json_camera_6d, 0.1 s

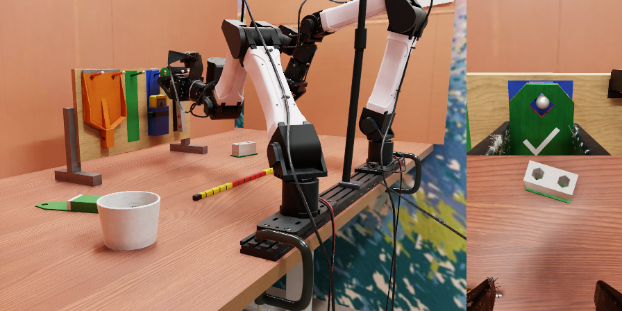R 139 -146 1378, -35 85 38, 52 -16 84, 69. L -186 -208 1300, -82 -33 47, 54 -15 83, 37. Camera 277, 0 -98 -19
{"right": {"position": [0.139, -0.146, 1.378], "rotation": [-0.777, -0.496, 0.387, 0.520, -0.160, 0.839], "gripper": 0.069}, "left": {"position": [-0.186, -0.208, 1.300], "rotation": [0.206, -0.930, -0.304, 0.536, -0.153, 0.830], "gripper": 0.037}}

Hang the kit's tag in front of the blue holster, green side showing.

{"right": {"position": [0.139, -0.146, 1.378], "rotation": [-0.777, -0.497, 0.387, 0.520, -0.160, 0.839], "gripper": 0.069}, "left": {"position": [-0.190, -0.209, 1.301], "rotation": [0.206, -0.930, -0.304, 0.532, -0.154, 0.832], "gripper": 0.000}}
